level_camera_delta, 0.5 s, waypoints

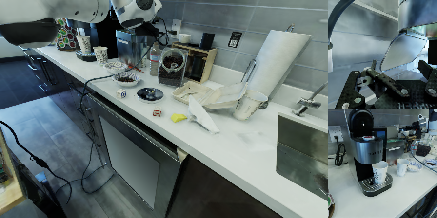R -103 44 1009, -5 26 96, -100 0 -5, 88. Camera 326, 6 58 81, 100 -10 0

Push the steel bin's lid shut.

R496511541500500500501
